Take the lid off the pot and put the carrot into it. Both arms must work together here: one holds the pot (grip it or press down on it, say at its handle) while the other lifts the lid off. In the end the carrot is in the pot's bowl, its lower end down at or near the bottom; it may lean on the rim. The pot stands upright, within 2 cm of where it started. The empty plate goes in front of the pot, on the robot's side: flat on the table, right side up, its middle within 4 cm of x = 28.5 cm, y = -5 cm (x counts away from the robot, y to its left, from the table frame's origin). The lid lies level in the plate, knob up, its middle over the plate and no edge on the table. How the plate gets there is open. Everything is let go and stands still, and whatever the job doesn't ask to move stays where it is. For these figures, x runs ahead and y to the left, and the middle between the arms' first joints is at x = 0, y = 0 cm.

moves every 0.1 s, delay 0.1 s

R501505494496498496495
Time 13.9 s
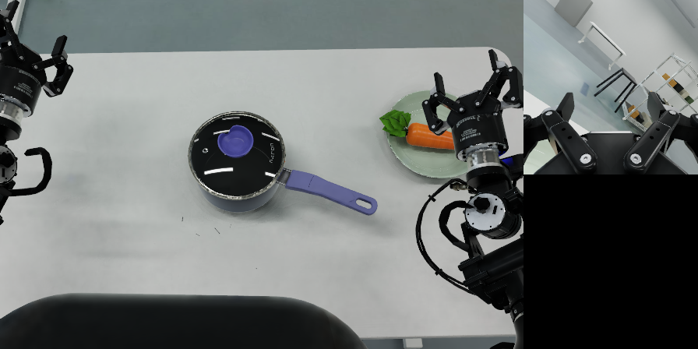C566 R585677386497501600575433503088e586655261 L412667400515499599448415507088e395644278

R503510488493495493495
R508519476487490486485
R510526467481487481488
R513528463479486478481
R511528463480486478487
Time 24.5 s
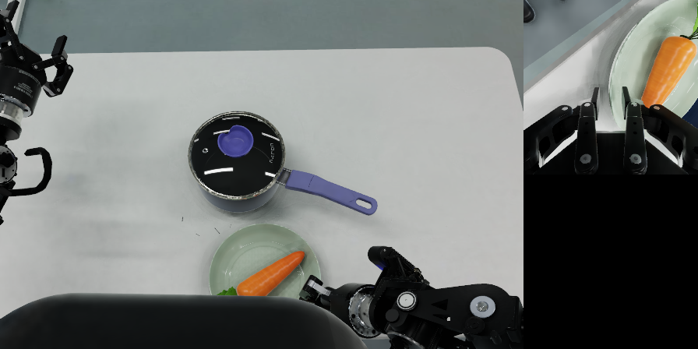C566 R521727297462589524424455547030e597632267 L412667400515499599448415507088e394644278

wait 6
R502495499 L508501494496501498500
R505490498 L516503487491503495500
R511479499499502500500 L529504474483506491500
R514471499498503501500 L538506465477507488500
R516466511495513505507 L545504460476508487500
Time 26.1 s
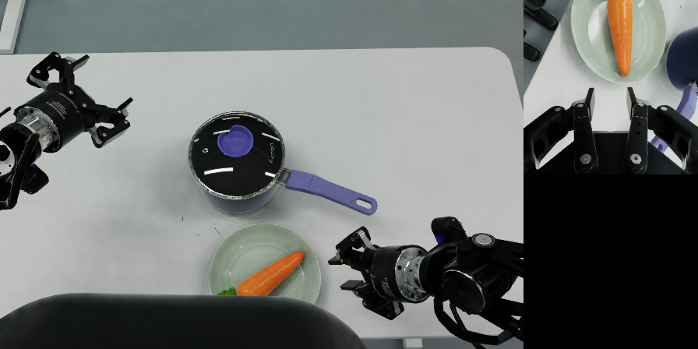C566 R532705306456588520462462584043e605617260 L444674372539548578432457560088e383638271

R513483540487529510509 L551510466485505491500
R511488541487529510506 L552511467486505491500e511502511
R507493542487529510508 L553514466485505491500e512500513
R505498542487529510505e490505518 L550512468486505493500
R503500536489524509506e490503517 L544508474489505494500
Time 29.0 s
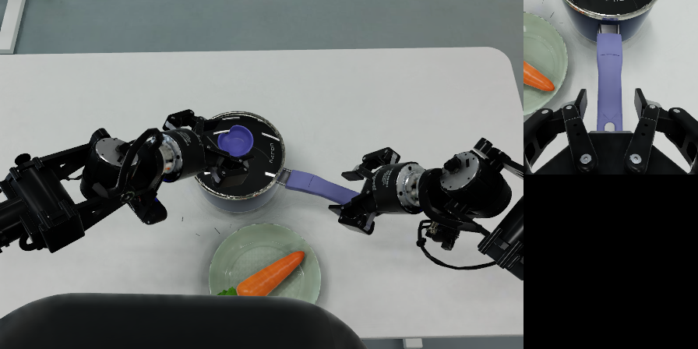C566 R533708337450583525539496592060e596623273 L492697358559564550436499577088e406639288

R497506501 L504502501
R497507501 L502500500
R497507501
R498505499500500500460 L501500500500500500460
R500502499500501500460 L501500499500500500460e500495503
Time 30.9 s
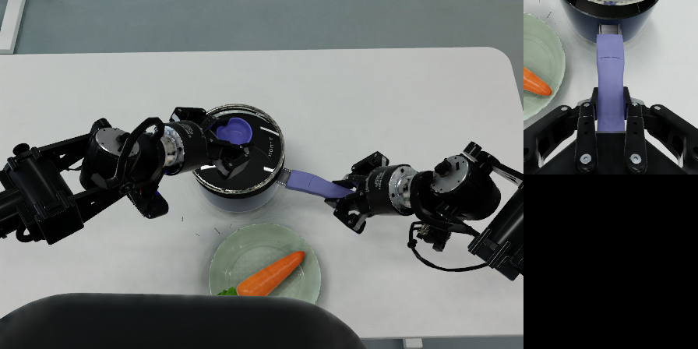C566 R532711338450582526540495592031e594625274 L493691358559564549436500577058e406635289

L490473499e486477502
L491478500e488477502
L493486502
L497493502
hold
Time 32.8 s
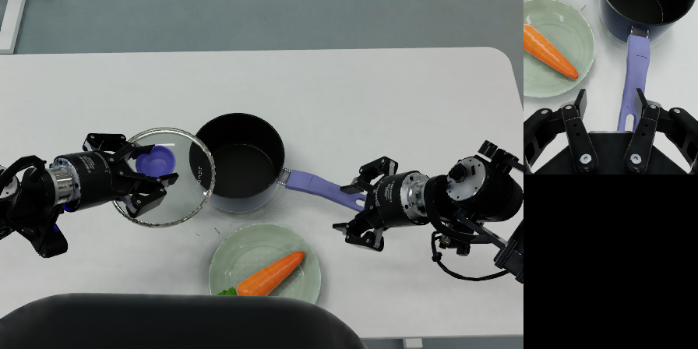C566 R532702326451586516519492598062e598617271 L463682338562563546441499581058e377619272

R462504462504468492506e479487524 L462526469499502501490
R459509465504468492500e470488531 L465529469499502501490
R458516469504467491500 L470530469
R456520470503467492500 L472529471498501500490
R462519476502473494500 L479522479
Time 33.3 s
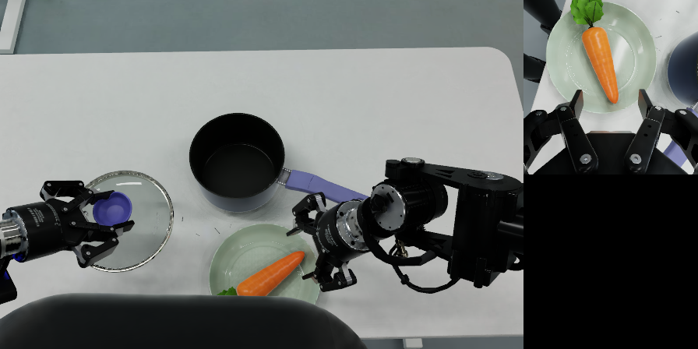C566 R513707309462593497462488592069e586613283 L447694323564563543445499584058e369616259

R469516481502479495500e454494524 L485515486499501501490
R483508491502489497500e470491514 L494506494
R494501499502496498500 L498503497
R499499502
R498499501
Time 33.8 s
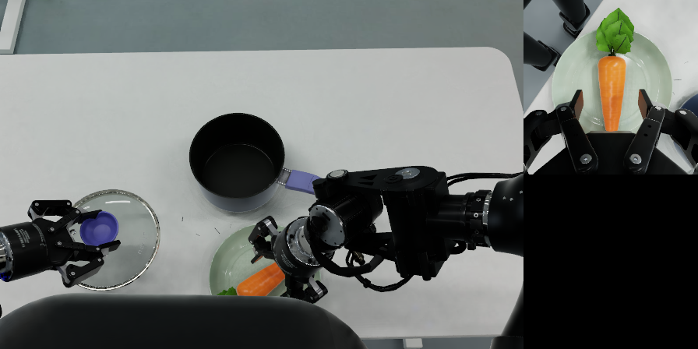C566 R503713303470595490440489579069e572613292 L442698319564564542446499584058e368615256

R498499501
R498499501
R498499501
R498499501
R498499501
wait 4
R498504500
R497509499
R494518497
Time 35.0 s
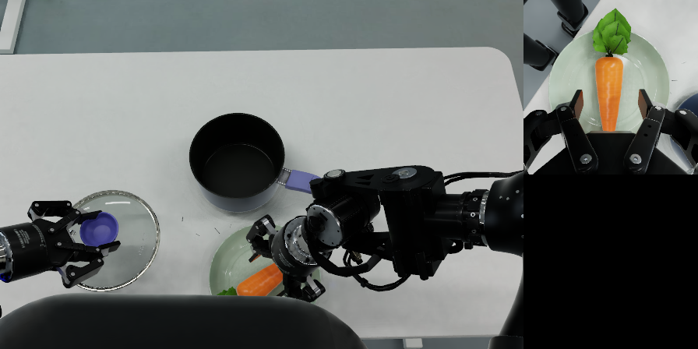C566 R502713303470595491440488579069e570613292 L442699319564564542446499584058e368615256

R493523496e482507506
R495517496e483500505
R497513498
R495513499
R495514496
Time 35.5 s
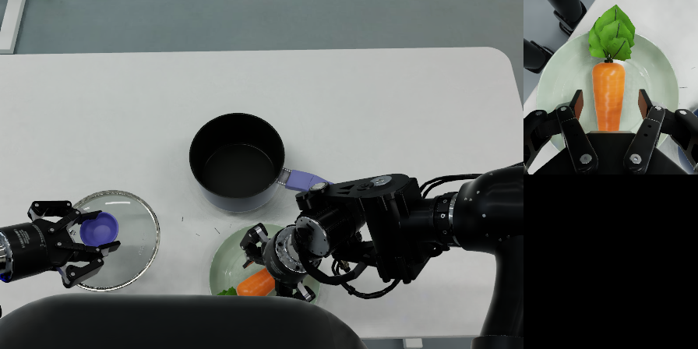C566 R499721303470595491440488579069e564616294 L442699319564564542446499584058e368615256

R496512497
R498508498e491500502
R498506498e491498502
R499506499
R498507498
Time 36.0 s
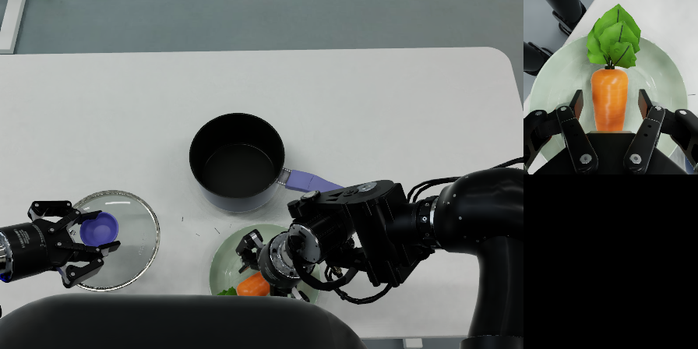C566 R498726302470595491440489579069e561618295 L442699319564564542446499584058e368615256

R498508498
R498507498
R499504498499500501460
R500501498499500501460
R501501500500500500460
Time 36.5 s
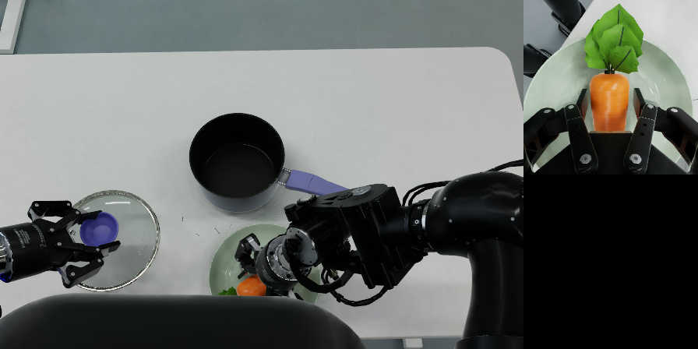C566 R497729301469595491440489579049e559620295 L442699319564564542446499584058e368615256

R501501500500500499460
R501501500500500500461
R501501500500500500461
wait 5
R501495500
R501489500
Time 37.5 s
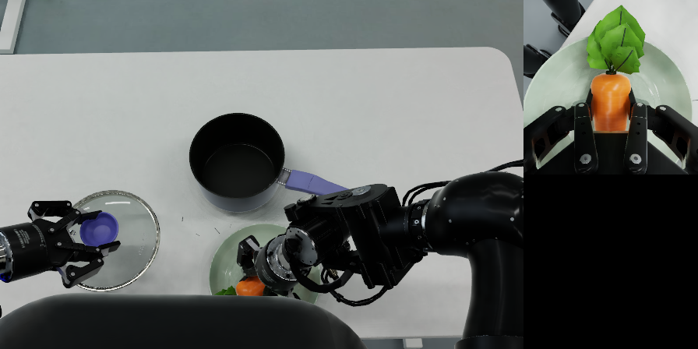C566 R497729301469595490440489579040e560620295 L442699319564564542446499584058e368615256

R500475502500501500490
R499465503500503501490
R495460516500510505490
R493459526500516508490
R492460536500522510490e521483493
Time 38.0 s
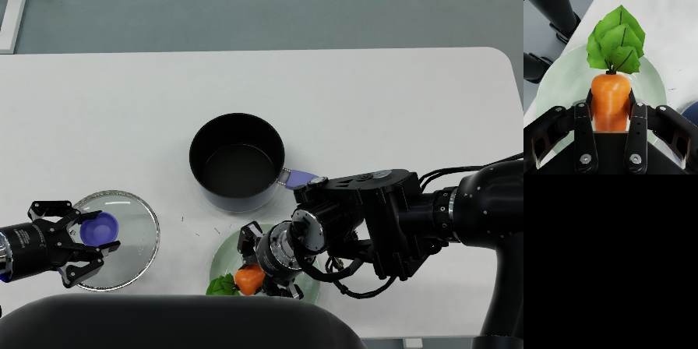C566 R496715305465593493449488585040e565612294 L442699319564564542446499584058e368615256

R491460540499526512490e521488492
R491464543500527513490
R491467543500527513490
R491474541498527513490
R491478542499527513490
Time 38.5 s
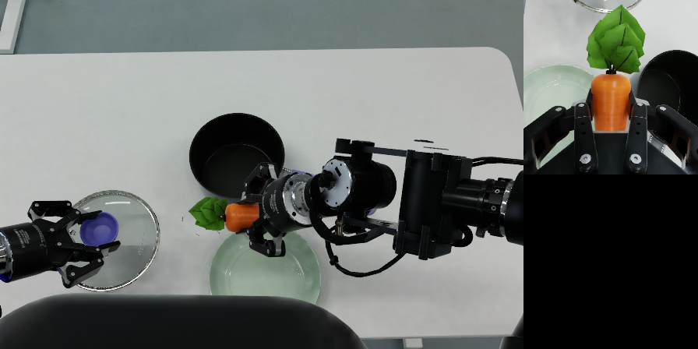C566 R492697325447584513497483598040e574610291 L442699319564564542446499584058e368615256

R492486541499527512490
R492491540498526512490
R490496539498526513490
R489499539499526513490
R489500538498526513490
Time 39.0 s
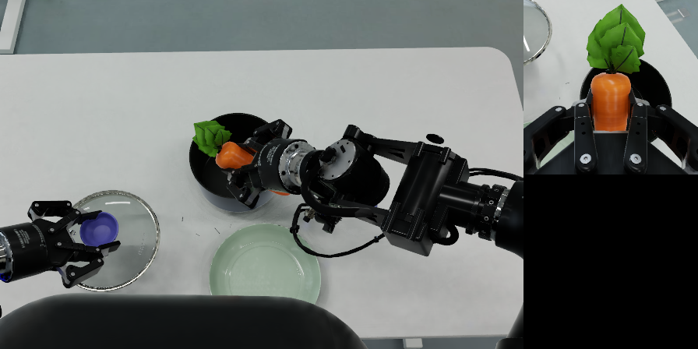C566 R489691347443571540547489587040e574619290 L442699319564564542446499584058e368615256

R489500538498526513490
R491500529499520510490
R492500519499514508490
R495499510499507504490
R497499502
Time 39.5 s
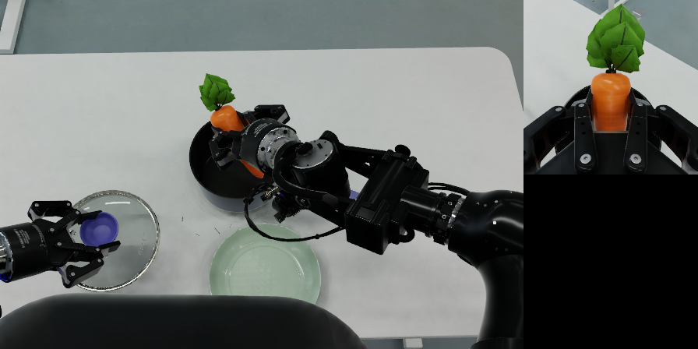C566 R485692362449563559576501565040e567629291 L442699319564564542446499584058e368615256

R498499500e500504499
R498498500e500504499
R498499499
hold
hold
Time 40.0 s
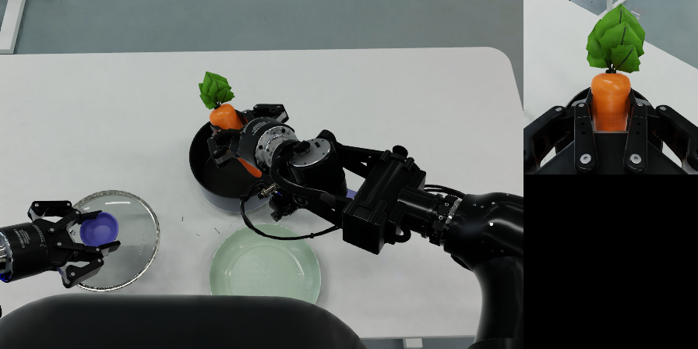C566 R485692362449563559577502564040e567631291 L442699319564564542446499584058e368615256

R498499500
R498499500
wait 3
R500505500
R500511500
R500524499
R500532499
R500525498
R500520499
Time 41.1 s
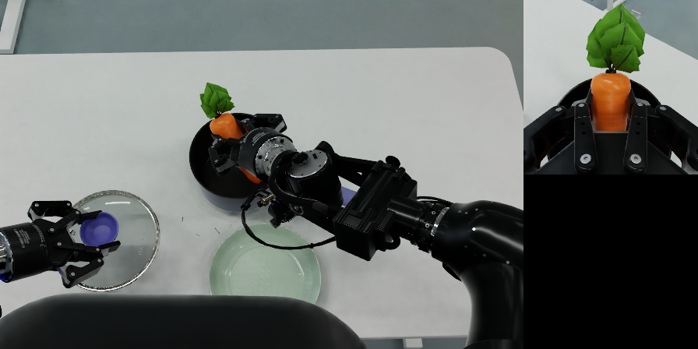C566 R485701362449563559577502564040e564635290 L442699319564564542446499584058e368615256

R500519500
R501522499
R500513499
R500510499
R500510500
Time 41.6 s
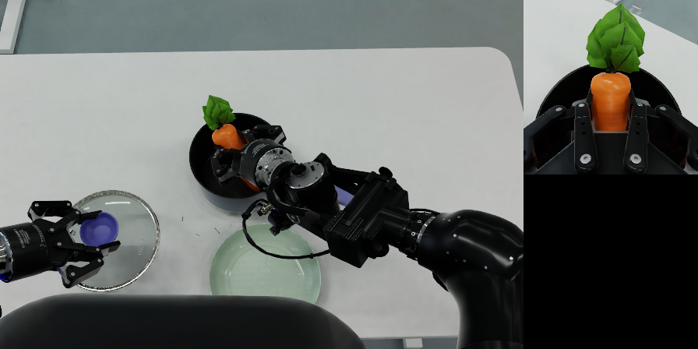C566 R485709362449563559577502564040e562639289 L442699319564564542446499584058e368615256

R500511499
R499509499
R500507500
R500506500
R500507500
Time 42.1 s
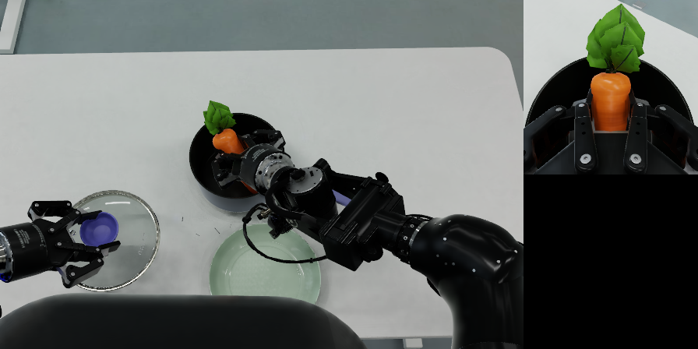C566 R485713362449563559577502564040e560641289 L442699319564564542446499584058e368615256

R499508499
R500505499
R500502500500500500514
R500500500500500500514
R500500500500500500512
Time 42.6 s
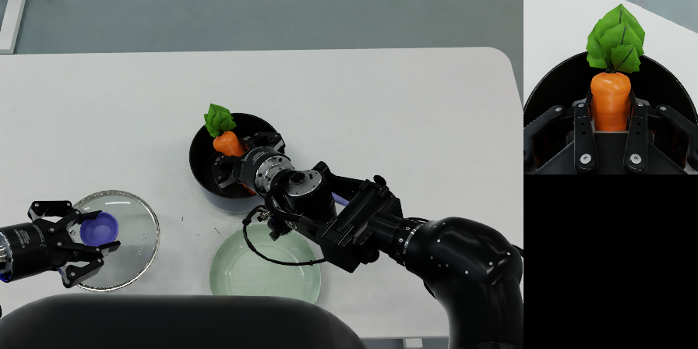C566 R485715362449563559577502564045e559642288 L442699319564564542446499584058e368615256

hold
hold
hold
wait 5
R502494497
R505488494
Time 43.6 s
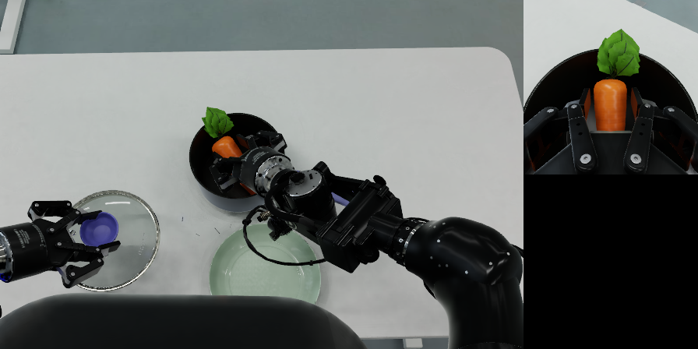C566 R485715362449563559577502564052e560642288 L442699319564564542446499584058e368615256

R510478491 L505500499
R512471489 L510500498
R509477492 L510500497
R511478492 L520501495500503499490
R516475488 L530502493500504500490
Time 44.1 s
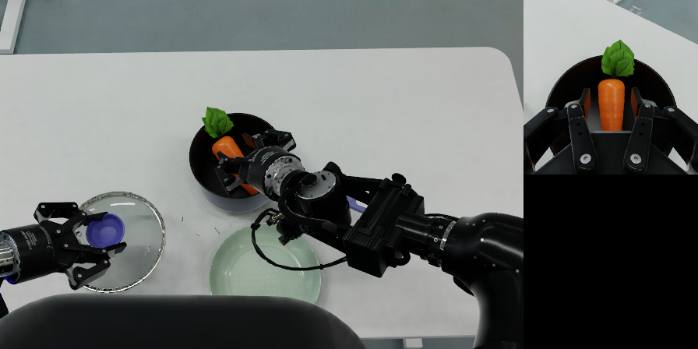C566 R488705357449563559576502564052e569637288 L445699318565564542446499584058e369617257

R514478492 L529500493500503499490
R519484493501502501500 L530499493500503499490
R526487492 L533501492500504500490
R532487492500503500500 L540500490500505499490
R534488492500504500507 L538500491500504499490
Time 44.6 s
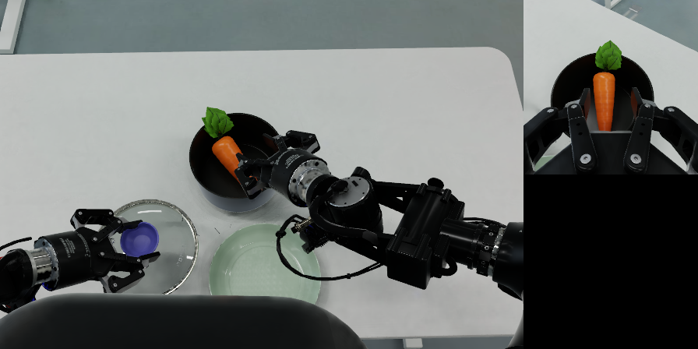C566 R498696352450562560578502563052e580631284 L459700314567564538451499587058e372622262

R535490492500503500507e528495480 L537500491500504500490
R537492492500503500505e528495478 L537500491500505500490
R525495495 L527499493500504499490
R525495495501503500500 L525500493500503499490
R530492493501503501500 L528502493500503500490
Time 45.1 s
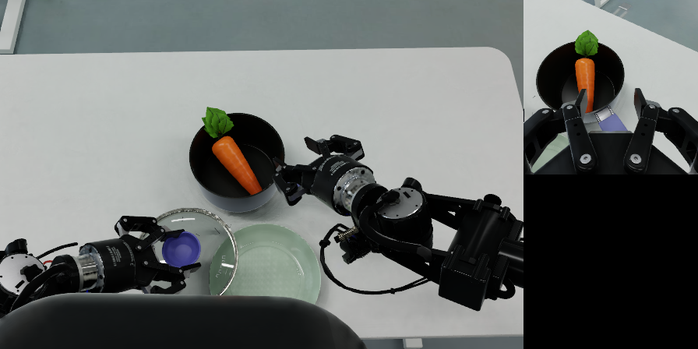C566 R513691348453562563581502559059e592627275 L475700310569564534456499590058e378629269

R538492492500504500500 L536501491500504499490
R526494495 L526500494500503499490
R525494495501502500508 L522501495500503500490
R530492493501503501508 L523504497
R538492492500504500505 L529504495500503500490
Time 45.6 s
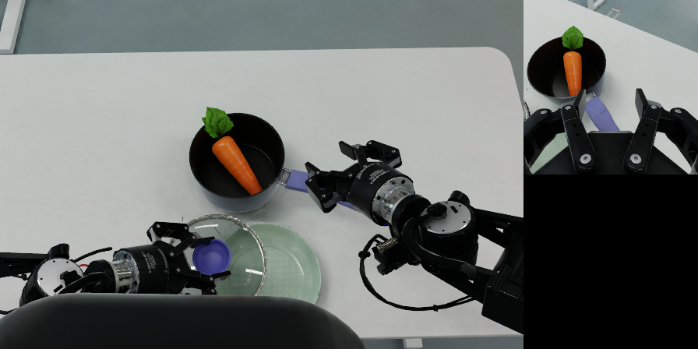C566 R527688344455560566583502556064e601622267 L487701308570564532459499591058e385635275

R525494494 L521503495500503499490
R523494496500503500500 L521505497500503500490
R522494495 L522509498
R522495495501502500500 L522508497500502500490
R512497498 L518508497500502499490
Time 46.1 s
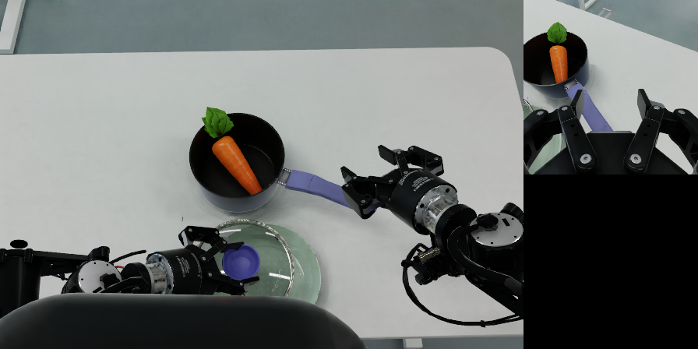C566 R540684341457560568585502552067e606616258 L498704306571564529463499593058e393641279

R504500499 L514507498
L512506498500502500490
L510505499
L508504499
L506503499
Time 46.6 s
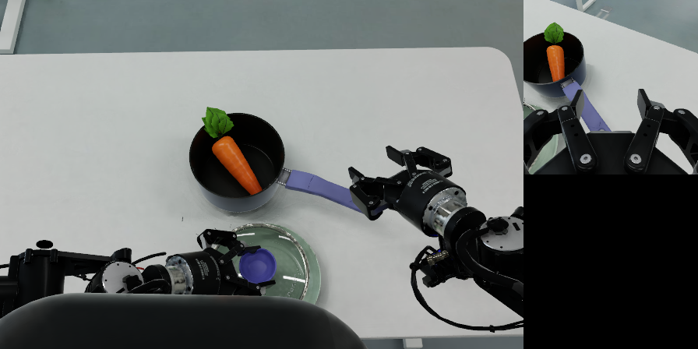C566 R542684341458560568586502552067e607615256 L504708306572564527465500594058e399644281

L506503499
L507504500500501500490
L507504499
L504502499
L502500499
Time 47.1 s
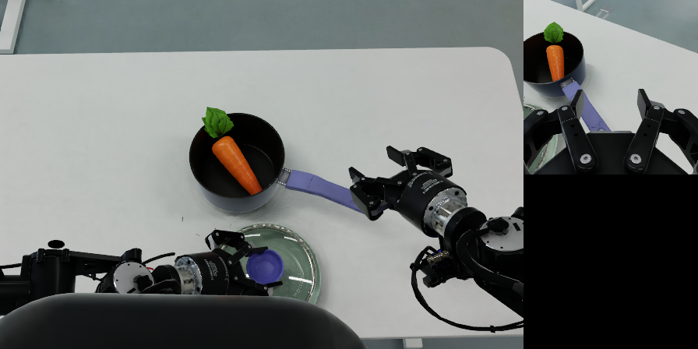C566 R542684341458560568586502552067e607615256 L507709306572564527465500594058e401646281

hold
hold
L501503499
L500506500
L500507499
L500507499
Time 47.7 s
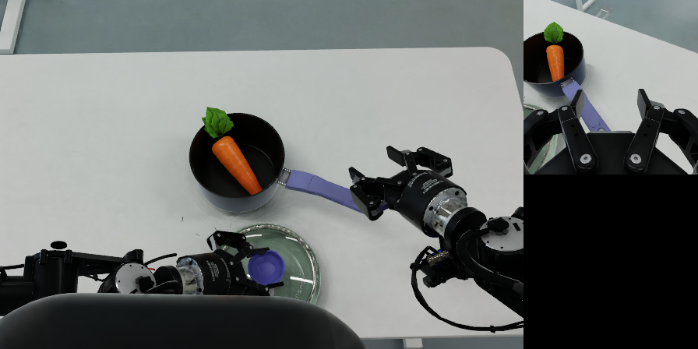C566 R542684341458560568586502552067e607615256 L507711306572564527466499594058e402646281

L500507499
L500506499
L500506499
L501507499
L500506499
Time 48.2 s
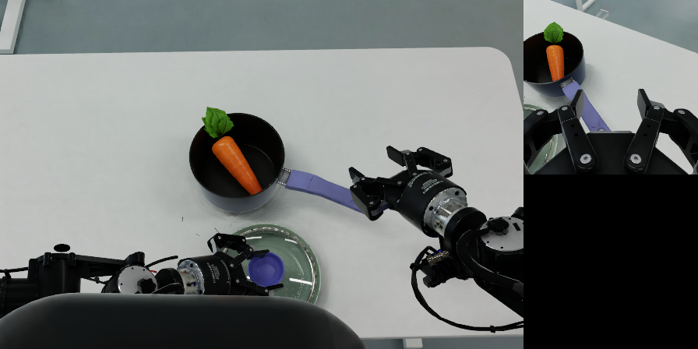C566 R542684341458560568586502552067e607615256 L507714306572564527466499594058e403648281

L500504499
L500504499
L500503499
L500502499
hold
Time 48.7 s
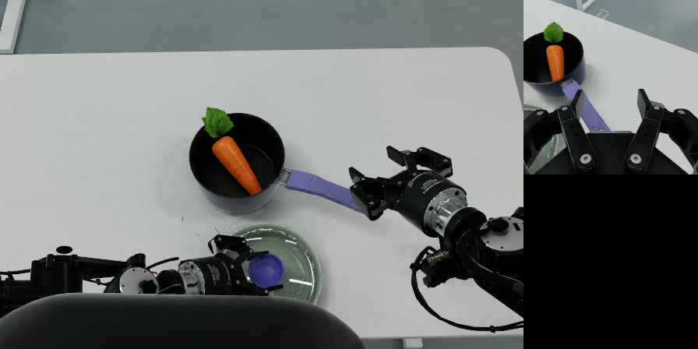C566 R542684341458560568586502552067e607615256 L507715306572563527466499594058e403648280

hold
L500501499500500500527
L500501499500500500527
L500501499499500500523
L499501499499500501505
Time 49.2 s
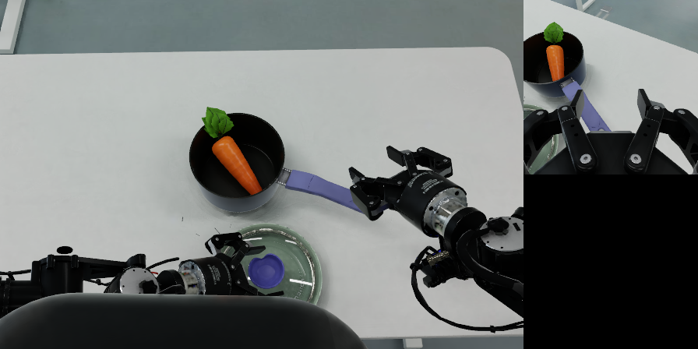C566 R542684341458560568586502552067e607615256 L507715305573563527466499594081e403648280

hold
hold
hold
L497496500
L495493499
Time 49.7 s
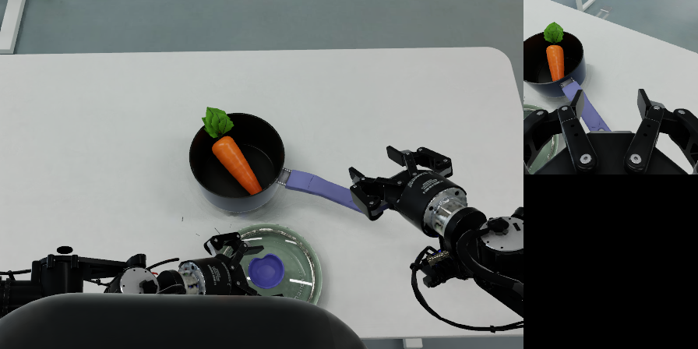C566 R542684341458560568586502552067e607615256 L507715305572564526466500594083e403648280

L488486497
L483481496
L475476495
L469474495
L461473494
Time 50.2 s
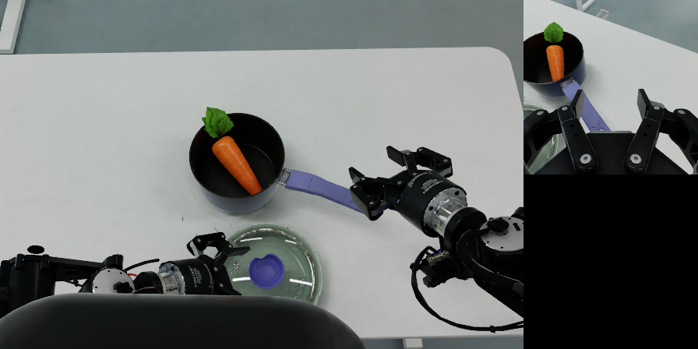C566 R542684341458560568586502552067e607615256 L500706302573564526466500594083e394642279

L455472494
L452472494
L452471495
L460476496
L468482498
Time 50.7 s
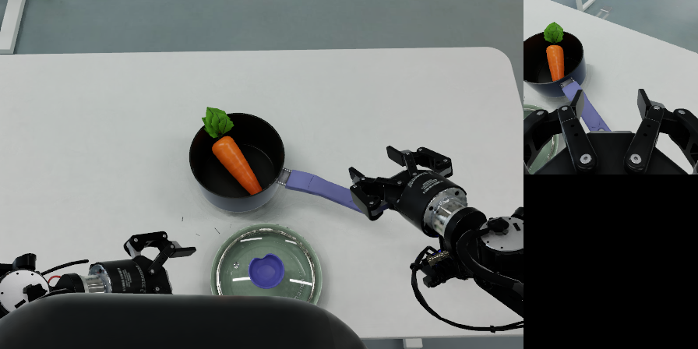C566 R542684341458560568586502552067e607615256 L480692298573564525467501594083e377626269

L482490500
L492497502
hold
hold
hold
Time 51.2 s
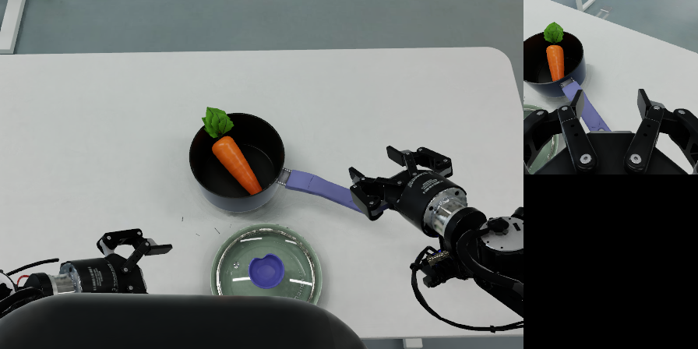C566 R542684341458560568586502552067e607615256 L474688298572564526466500594083e372619264

hold
hold
hold
hold
hold
